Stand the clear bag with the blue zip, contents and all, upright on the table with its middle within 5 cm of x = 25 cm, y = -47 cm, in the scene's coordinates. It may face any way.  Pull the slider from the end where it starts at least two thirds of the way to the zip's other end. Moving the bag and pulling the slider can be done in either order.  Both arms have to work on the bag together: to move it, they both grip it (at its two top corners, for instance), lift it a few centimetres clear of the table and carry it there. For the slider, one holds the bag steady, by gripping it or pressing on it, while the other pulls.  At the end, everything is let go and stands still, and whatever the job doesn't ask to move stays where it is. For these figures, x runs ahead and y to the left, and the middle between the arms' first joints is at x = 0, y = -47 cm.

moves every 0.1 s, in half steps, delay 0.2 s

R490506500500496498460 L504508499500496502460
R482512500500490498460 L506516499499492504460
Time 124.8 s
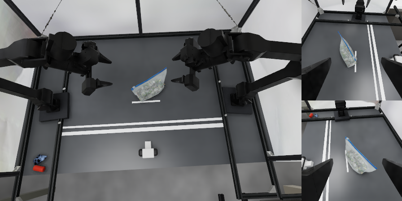C570 R518649332424564506507499600086 L461645327577563508512499401087

R475516500503488497470 L506522499499490504469
R476516498503488497491 L508520500499492504491
R476516498501488496507 L509518498499492504509
R475516500500488498500 L509518498497490503500
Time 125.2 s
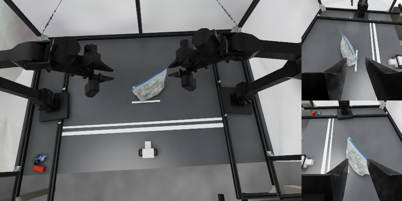C570 R514652332425567502500498600043 L462649327575565512517499401044

R475516500502488499500 L508520500497490503500
R475516500503488497500 L508520500499490506500
R475516500501490496500 L507520498499492506500
R479512501500490498500 L507516498499492504500
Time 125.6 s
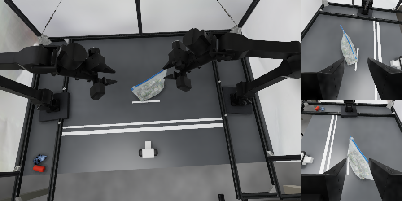C570 R509656332427568495491497600038 L464653326572568516524499403040

R480512499502490499500 L506516499500492502500
R477512501503488497500 L506516499499492504500
R476516498501488496500 L509520498499492504500
R475516500501488496500 L509520498497490503500
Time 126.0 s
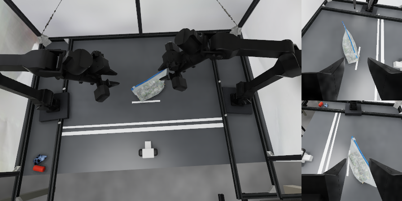C570 R504659332429570491484497599038 L465657326569570520529499404040

R475516500503488497500 L508520500497490503500
R479512501502490499500 L507516498499492504500
R479512501502490499500 L506514499499492504500
R478514499500490498500 L508516500499492504500
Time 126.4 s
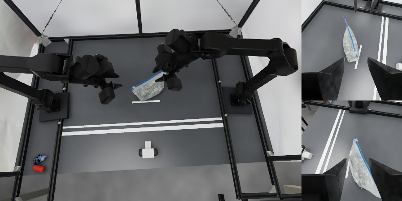C570 R500662332432572486475496597038 L467661326565572524535499406040

R476516498501488496500 L508518500499490504500
R476516498501488496500 L509520498499490504500
R475514500503488497500 L509520498499490504500
R479512501502490499500 L507516498497492503500
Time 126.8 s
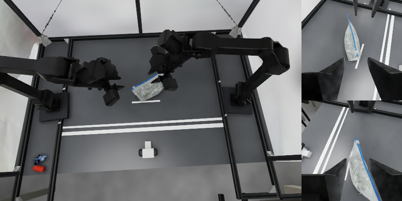C570 R495666331435574481468497595038 L468665325561574527541500409040

R479514501502490499500 L507514498497492503500
R480514499501490496500 L506516499499492504500
R480512499501490496500 L506516499499492504500
R482510500500492498500 L506514499499494504500
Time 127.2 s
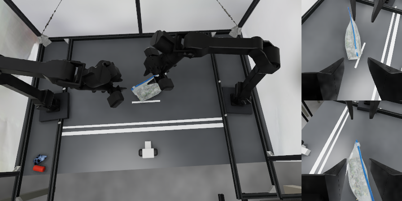C570 R490669331439576476461497592038 L469669325557576530547500412040

R483510502500492500500 L506512499500494502500
R484508500500492498500 L506510499500494502500
R486508499502492499500 L504510499
R488508499 L504508499498496501500
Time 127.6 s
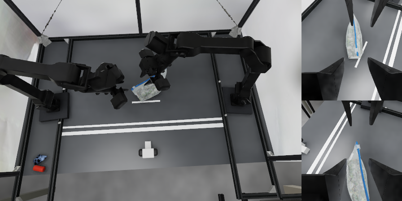C570 R487672332441576473456498590038 L470671325554577532550501413040

R492504500500496500500 L502506499
R492502500 L502506499500496502500
R492504500500496498500 L502504500
R491506502502496499500 L504506501500496502500
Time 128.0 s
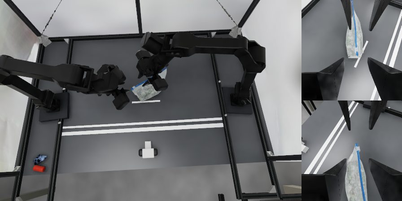C570 R486673331443577472453498588038 L471673325553578533552501415040

R492504500502496499500 L504506499
R492502500500496500500 L502506499500496500500
R492504500500496500500 L502504499
R494504501 L502504499500498502500
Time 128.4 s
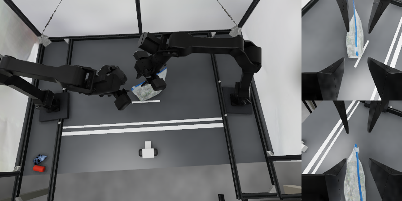C570 R484674331444578471451498587038 L472674325551579534554501416040

R492504500500496498500 L504504499500498502500
R492504500 L502504500500496502500
R493504502500496500500 L502506500
R492504500500496500500 L502506499498496500500
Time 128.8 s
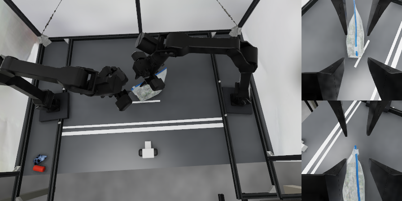C570 R483675331446578469448498586038 L472675325549579535556502417040

R492502500502496500500 L504504499
R493502502 L502504500
hold
hold
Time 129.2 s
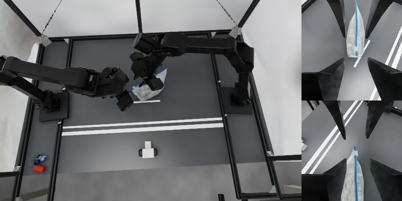C570 R481676331447579468446498584038 L472676324549580535558501418040

hold
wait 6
R499502498500500500488 L506510501500500502493
R495506495500500500488 L509522504502500500493
R493508494498500500495 L513526505
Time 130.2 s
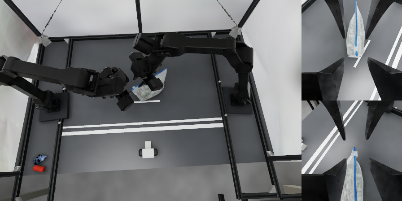C570 R481676331447578468446497584026 L473677325549580536558501418032

R493510494498500500506 L511524507
R493508496 L509518504
R495506497 L507520504
R495508495 L507518504
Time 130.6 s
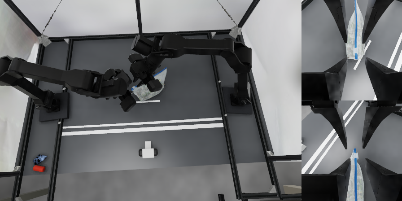C570 R480678330446578468446498584025 L475681326549579536557502418031

R497506497 L508518502
R497506497 L508516502
R497504497 L505514503
R497506497 L505514503
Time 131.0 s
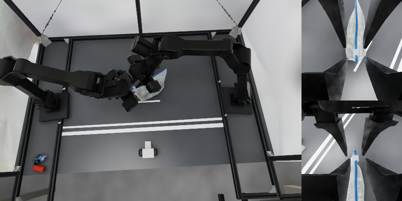C570 R479679329447578468446498584025 L476685326549579536557502418031

R497504497 L505512503
R497504497 L505512503
R497502497 L504512501
R495500497 L503510503
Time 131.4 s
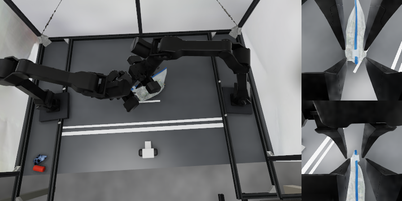C570 R479680329447579468446498584025 L477686327549579536557502418031

R495502497500500502500 L505510503
R500500500500500500500 L500500500
R500500500 L500500500500500500500
R504500501 L496504501
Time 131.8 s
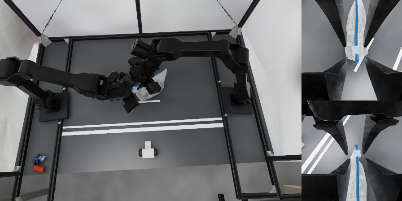C570 R479681330448580468446499584025 L477687327549579536557502418031

R503498503 L496498499
R501496502 L498496500
hold
hold
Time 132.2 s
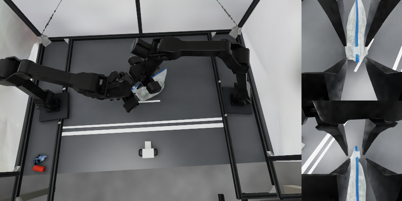C570 R480681330449580468446500584025 L476688327548580536557503418031

hold
R499498498499502506500 L502504500501500494500
R497496497497504512500 L504506501502502490500
R495496497497502514500 L504508501503502488500
R494496499497502512500 L506506501505502489500
R497496497498502510500 L505508503504502491500
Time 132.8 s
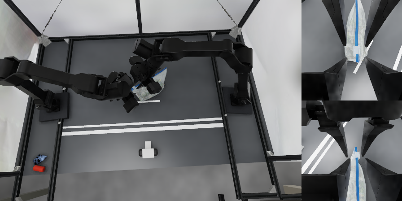C570 R479681330444576468448498585025 L477689327552577536556501417031

R495498497499502506500 L505504503501500494500
R493500496 L506504501
R493500496500500502500 L508502502500500498500
R491500494 L508502502
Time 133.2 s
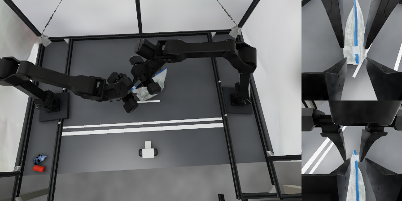C570 R478680329440573468449496586025 L478690327556574537556500417031

R493498496 L505502503
hold
hold
hold
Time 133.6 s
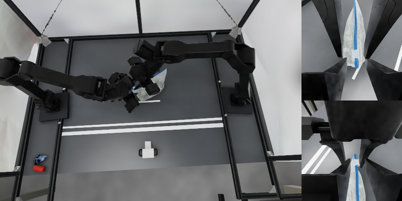C570 R477680328439573467449495586025 L479690328557574537556499417031

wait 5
R500504500 L501500502500500500469
L501502502500500500469
L500502500500500500483
L500502498500500500492
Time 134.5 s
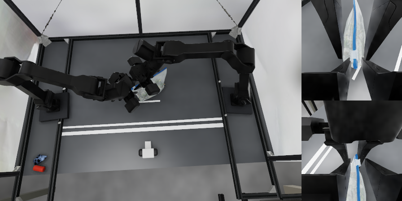C570 R477681328440573467449496586025 L479690328556574537556499417009

L500502498500502500493
L500500500500500500493
hold
hold
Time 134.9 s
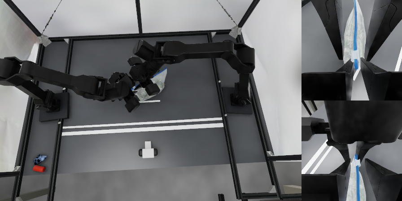C570 R477681328440573468449496586025 L479690328557573537556499417009

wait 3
R500500500500500502495
R500500500500500502495
R500502500500500500495
R500500500500500500495
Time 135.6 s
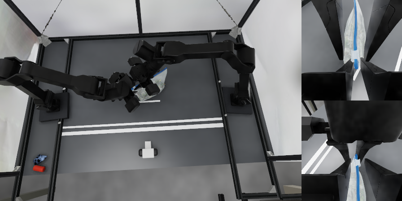C570 R477681328439572467449495586016 L479690328557573537556499417008

R500500500500500500495
R500500500500500500495
R500500500500500500495
R500500500500500500495
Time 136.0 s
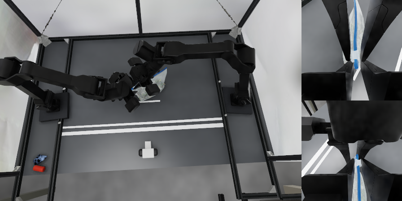C570 R477681328439572467448496586010 L479690328557573538556499417008

R498500501500502500495
R500500500500500500495
R500500502500500500495
R507500506502500499508
